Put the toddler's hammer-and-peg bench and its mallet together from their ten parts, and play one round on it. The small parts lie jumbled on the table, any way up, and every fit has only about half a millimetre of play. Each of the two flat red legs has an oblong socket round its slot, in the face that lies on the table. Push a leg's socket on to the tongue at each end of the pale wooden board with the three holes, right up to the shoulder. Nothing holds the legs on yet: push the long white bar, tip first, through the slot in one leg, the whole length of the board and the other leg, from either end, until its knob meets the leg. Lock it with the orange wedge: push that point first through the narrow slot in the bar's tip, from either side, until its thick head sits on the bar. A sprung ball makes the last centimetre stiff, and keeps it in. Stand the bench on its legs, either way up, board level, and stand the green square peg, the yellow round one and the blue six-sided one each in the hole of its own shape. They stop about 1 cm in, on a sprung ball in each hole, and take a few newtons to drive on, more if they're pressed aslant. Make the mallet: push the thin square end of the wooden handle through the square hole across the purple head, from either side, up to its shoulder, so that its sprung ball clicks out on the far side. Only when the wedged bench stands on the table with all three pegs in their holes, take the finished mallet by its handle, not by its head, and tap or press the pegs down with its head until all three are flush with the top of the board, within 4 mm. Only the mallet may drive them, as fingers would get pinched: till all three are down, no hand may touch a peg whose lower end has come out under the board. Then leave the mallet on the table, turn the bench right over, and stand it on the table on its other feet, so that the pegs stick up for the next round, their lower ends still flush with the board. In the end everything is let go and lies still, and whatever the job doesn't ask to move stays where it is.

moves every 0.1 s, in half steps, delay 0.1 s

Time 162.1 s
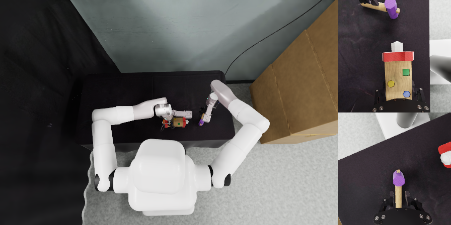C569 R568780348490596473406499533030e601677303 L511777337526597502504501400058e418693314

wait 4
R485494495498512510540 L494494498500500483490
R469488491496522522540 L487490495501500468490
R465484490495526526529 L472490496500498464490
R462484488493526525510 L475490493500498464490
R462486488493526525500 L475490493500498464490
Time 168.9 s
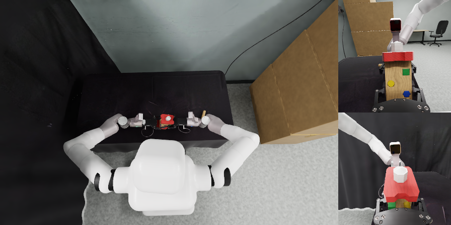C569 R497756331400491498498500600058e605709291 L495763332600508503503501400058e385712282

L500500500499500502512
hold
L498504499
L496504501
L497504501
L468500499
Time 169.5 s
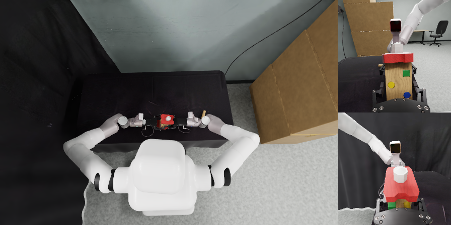C569 R497756331400491498498500600058e605709291 L495763332600509503503501400070e384711281

L439496497
L434496501
L441496487
L441494470
L445496465
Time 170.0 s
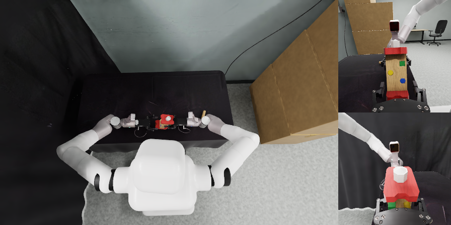C569 R497756331400491498498500600058e605708291 L481761329600509503503501400070e379707275

R502504505502500490490 L455500454
R507508509503500480490 L461500443
R511506510506502479490 L460502434500500500500
R507504505503502486490 L473502456
R509508505503500480490 L490502481
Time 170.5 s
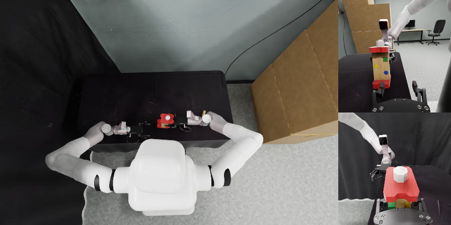C569 R499757333400504500499497600058e608703290 L470762317599510504503501400070e374702266

R514516509505500468490
R517510517509502465490
R516510514509502465490
R516510514509500465490
R516510514507500464490
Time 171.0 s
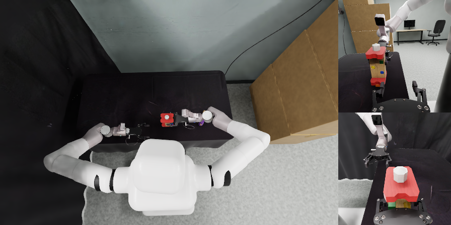C569 R502762336406535501498492600058e611695289 L471761316600509503503501400070e373702265

R516510514507500464490e508480495
R516510514509500465490e505484498
R515508516508498467490
R515508516506498466490
R514510514507498464490
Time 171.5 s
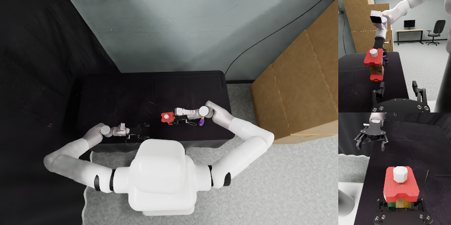C569 R507766341423564504495488599058e611690291 L471761316600509503503501400070e373702265

R513512511507496464490
R513512511505496463490
R514512514505496463490
R514512514505496463490
R516514514505496463490
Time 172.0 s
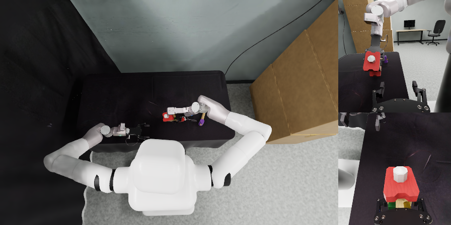C569 R512770344448585506489486598058e606684298 L471761316600509503503501400070e373702265

R516514514505496463490
R517514517503496463490
R517514517503496463490
R519514518503496463490
R520514516501494462490
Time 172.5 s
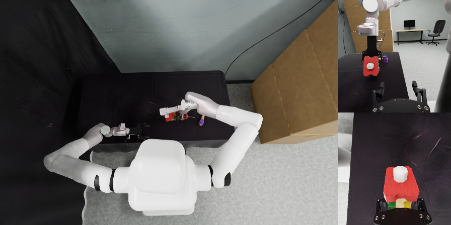C569 R516774348478597507481489597058e594679308 L471761316600509503503501400070e373702265

R519514518502496460490
R520514520504496461490e429488536
R521514518501496462490e426490533
R521518518501496462490
R520518520502496460490
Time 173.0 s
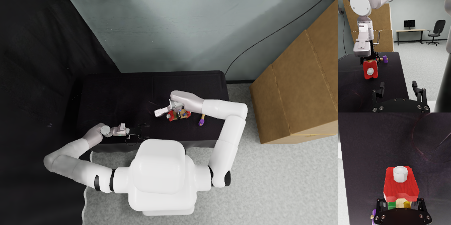C569 R520777351511599507474496596058e578676317 L471761316600509503503501400070e373702265

R514522514501498475490
R509524510502500490490
R509524503
R508520503
R508518503
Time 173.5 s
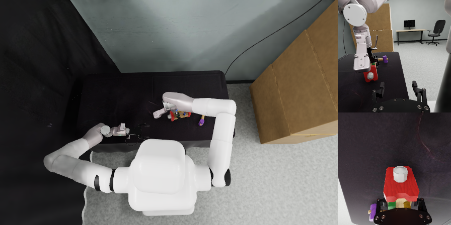C569 R522782353522597508473499596058e568676320 L471761316600509503503501400070e373702265

R508518503501500496490
R506518502e484504503
R505516504
R507508505
R506502502
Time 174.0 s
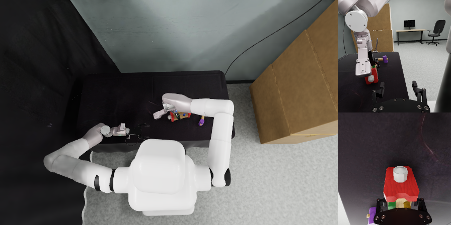C569 R522786353523597508472499596058e566678320 L471761316600509503503501400070e373702265

R506502500
R506502500
R506502500
R506502500
R506502502
R504502501
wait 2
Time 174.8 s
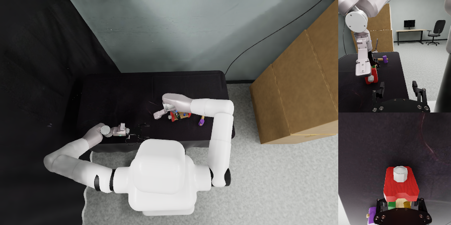C569 R522786353523597508472498596058e566678320 L471761316600509503503501400070e373702265

hold
R502500501499500497514
R500500500499500497514
R498500499500500500512
hold
hold
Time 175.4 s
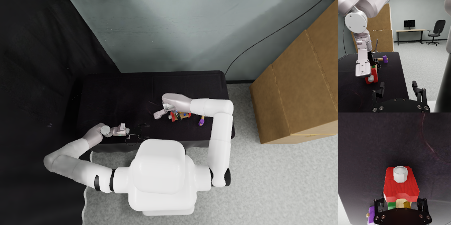C569 R523786353524597508473499596070e566677320 L471761316600509503503501400070e373702265

hold
hold
R491468497
R483438494
R477422498
R480422497
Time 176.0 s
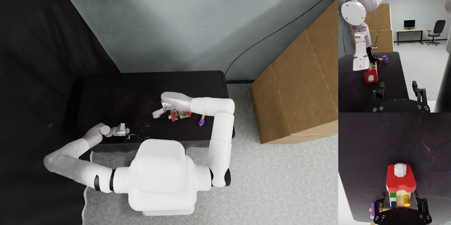C569 R520776352524597507473499596070e565672320 L471761316600509503503501400070e373702265

R480422497
R480422497
R487454500
R496484501e491480497
Re492490497
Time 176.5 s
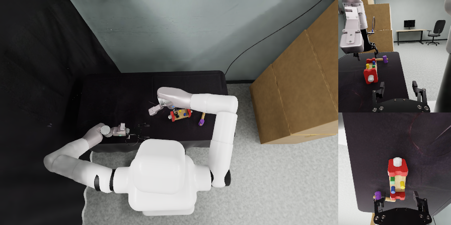C569 R517763351523597507473499596070e565663318 L471761316600509503503501400070e373702265

hold
hold
hold
hold
hold
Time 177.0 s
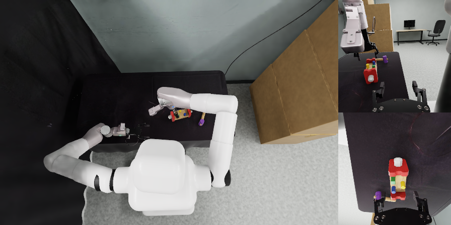C569 R517763351524597508473499596070e564662318 L471761316600509503503501400070e373702265

hold
hold
hold
hold
hold
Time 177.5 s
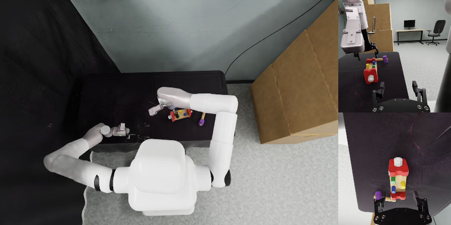C569 R517763351524597508473499596070e564661318 L471761316600509503503501400070e373702265

hold
hold
hold
hold
hold
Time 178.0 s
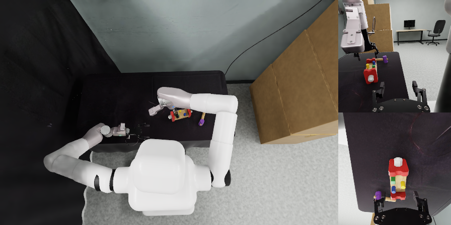C569 R517763351524597508473499596070e564661318 L471761316600509503503501400070e373702265

done
